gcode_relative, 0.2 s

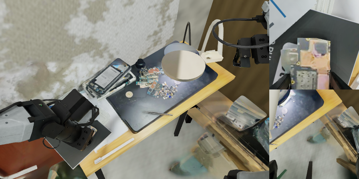R 273 -359 304, 48 -2 -88, -2 -100 1, 98. L 199 126 48, 27 -15 -95, -49 -87 0, 47. Camera -92 -32 658, 62 -2 -78, -4 -100 0

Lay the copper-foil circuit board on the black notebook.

T2 G91 G1 X-0.5 Y0.0 Z0.5 A0.0 B0.0 C0.0 S1.6
